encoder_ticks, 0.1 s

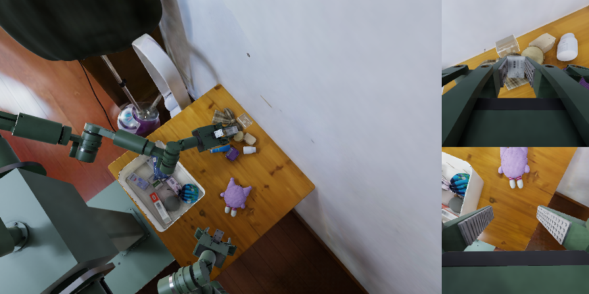R joints 153 -75 54 121 66 -133 -128, 368 -316 173, 23 11 -97, 42 -91 0, 78. L joints -130 -122 148 -37 26 58 -51, 697 -10 47, 75 -9 -65, -30 -93 -23, 29. Camera 391 -299 1239, 18 21 -96, 77 -64 0
3785,1195,2657,3419,2804,533,586,78,571,662,3728,1632,2347,2703,1463,29

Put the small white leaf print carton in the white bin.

3785,1195,2657,3419,2804,533,586,79,570,660,3728,1637,2347,2701,1462,29
